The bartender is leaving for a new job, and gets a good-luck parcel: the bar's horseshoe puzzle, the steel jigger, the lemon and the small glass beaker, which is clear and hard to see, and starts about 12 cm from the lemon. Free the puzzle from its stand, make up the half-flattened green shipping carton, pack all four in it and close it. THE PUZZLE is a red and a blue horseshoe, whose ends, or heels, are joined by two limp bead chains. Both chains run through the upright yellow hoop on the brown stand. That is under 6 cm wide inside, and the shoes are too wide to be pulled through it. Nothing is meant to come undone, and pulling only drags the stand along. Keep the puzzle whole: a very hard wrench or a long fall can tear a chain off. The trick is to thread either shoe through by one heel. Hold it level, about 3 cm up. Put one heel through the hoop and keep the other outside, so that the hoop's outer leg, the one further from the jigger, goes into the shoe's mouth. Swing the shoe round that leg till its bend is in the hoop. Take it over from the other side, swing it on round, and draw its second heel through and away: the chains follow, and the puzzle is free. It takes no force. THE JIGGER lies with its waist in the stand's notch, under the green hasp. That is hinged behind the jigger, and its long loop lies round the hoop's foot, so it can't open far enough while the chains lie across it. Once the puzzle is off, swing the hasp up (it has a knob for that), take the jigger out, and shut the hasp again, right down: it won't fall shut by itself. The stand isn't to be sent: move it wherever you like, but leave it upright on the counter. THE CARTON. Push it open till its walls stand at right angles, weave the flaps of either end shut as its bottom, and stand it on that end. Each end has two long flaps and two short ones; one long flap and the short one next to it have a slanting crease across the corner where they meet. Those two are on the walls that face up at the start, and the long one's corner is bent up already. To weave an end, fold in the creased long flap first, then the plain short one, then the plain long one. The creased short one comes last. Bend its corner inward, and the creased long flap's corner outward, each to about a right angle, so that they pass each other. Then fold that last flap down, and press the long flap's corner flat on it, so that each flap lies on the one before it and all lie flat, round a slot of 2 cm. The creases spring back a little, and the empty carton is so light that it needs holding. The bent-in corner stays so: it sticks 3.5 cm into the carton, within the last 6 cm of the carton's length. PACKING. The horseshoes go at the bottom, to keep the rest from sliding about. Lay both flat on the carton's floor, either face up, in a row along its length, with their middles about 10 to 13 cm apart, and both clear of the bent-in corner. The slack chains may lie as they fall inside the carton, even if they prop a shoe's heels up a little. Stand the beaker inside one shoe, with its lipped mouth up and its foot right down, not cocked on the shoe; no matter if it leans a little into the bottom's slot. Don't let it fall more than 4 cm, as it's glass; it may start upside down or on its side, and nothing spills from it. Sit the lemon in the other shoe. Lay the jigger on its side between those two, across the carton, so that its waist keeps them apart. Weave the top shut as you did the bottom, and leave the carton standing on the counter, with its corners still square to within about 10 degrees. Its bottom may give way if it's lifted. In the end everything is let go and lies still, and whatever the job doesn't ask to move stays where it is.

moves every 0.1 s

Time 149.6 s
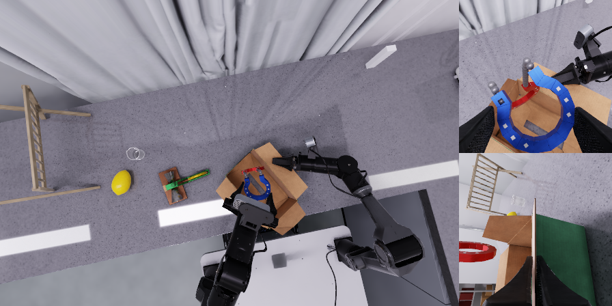C586 R541689258404527509529593523003 L519651237530566569593497463076

R497506493498496501498 L498492499503500499490
R497506493497496501498 L499497500
R497506493497496501498
R497506493497496501498
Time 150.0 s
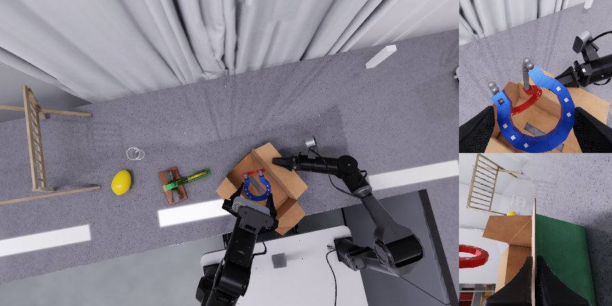C586 R541689258404527509529593523003 L519650237530564571593497463076

R497506493497496501498
R497506493497496501498
R497506493497496501498
R497506493497496501498
R497506493497496501498
R497506493498496501498 L499513504498497505490
R497506493497496501498 L497525508496494510490
